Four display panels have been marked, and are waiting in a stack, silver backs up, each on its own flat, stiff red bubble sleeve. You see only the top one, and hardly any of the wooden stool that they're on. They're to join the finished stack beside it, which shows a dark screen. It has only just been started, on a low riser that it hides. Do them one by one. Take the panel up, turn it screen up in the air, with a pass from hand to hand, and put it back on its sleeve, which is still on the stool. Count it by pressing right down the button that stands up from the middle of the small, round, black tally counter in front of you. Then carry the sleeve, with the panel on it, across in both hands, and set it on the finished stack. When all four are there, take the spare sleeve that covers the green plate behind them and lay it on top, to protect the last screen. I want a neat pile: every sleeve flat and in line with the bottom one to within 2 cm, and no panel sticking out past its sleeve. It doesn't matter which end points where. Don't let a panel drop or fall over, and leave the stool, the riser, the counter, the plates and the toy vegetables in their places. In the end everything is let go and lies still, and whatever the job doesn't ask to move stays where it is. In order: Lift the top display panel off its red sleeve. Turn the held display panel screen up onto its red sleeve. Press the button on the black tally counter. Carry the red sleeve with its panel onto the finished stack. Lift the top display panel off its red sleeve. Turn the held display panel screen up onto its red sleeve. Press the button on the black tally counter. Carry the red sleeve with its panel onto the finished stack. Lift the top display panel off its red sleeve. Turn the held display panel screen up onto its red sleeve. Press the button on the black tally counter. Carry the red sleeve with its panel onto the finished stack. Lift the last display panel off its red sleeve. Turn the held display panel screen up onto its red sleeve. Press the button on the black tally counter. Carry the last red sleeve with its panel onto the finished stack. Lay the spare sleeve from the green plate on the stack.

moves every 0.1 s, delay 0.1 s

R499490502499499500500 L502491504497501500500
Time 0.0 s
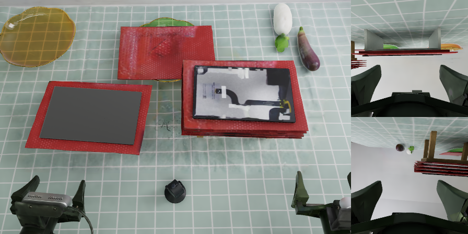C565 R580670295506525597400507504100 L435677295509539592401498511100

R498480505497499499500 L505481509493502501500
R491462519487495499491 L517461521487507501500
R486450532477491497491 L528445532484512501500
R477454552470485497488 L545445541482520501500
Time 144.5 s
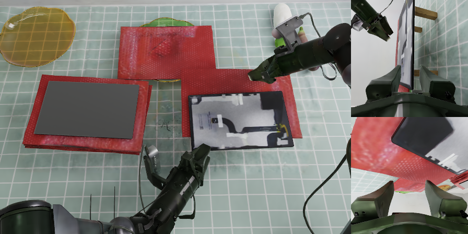C565 R552671363445579527430475433056 L518677313552525581503595468031

L511510516
L509509513
L507505507499501502500
L506502503500501502500
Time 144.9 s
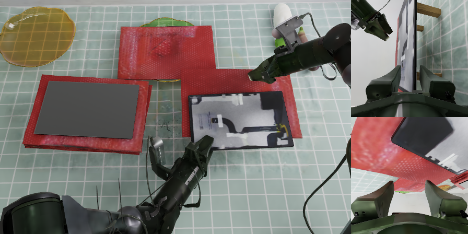C565 R552671363445579527430475433056 L520678318552526582503595469031

L505496500502501502495
L504491499504501502495
L504486499506500501493
L503480500507500500500
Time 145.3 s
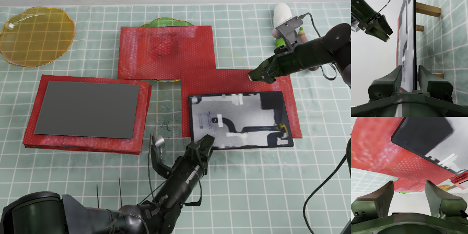C565 R552671363445579527430475433056 L520677318552525582500596471026

R500499500501501500500 L503479501507499499500
L503481501506499498500
R505489496511504497475 L503486501504499498477
R509480493520506493475 L503489501502499498477
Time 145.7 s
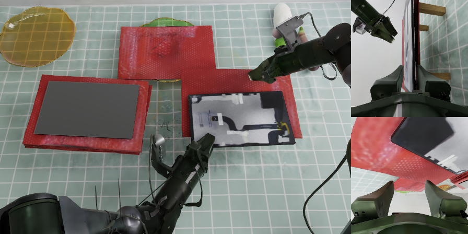C565 R552670363446579528430476433051 L520674318552522583498597476016

R512467487534509487487 L502489500502499498491
R511456484543511483500 L501495498499500498495
R505453476548509478500 L491490492499500498495
R499453470550507475500 L481484486499500498495
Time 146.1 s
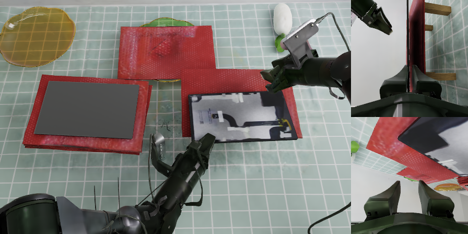C565 R556660357461570560423512437032 L520672318552519584499598478005

R490457463549504472500 L464481482
R485461459547503470500 L452479483501499499495
R477468458544502467500 L442477494504496502495
R472474458543501465500 L438476504506494505495
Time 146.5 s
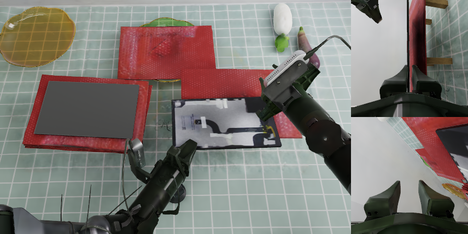C565 R550647344479538590437565458032 L507668313552521583498597477005

R469484465535501466500 L439468519508491509495
R469492471528501470500 L440461528509489512495
R477497483517501480500 L452450536510488514495
R487503491509502488500 L463443539511488515495
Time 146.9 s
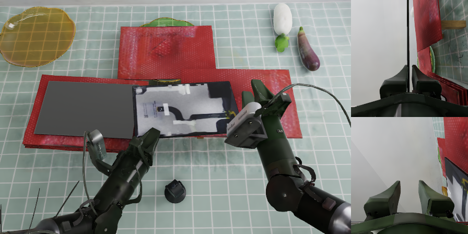C565 R538642333484508598467594487032 L487659319541520589489598483005

R495504496504502495500 L485438540510490513495
R499504498 L501436539509491510495
R501504499 L525450531506494506495
R501504500 L543467524504497504495
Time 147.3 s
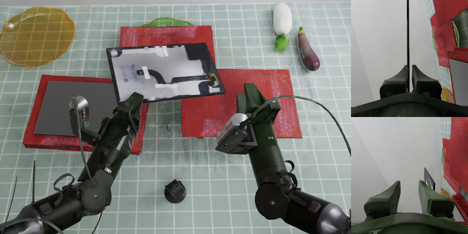C565 R536642331485503599474596493032 L482641331529516595476597491005

R501505500 L557484516
R501505500 L565490511
R501504499 L561492505
R501502499 L554492501
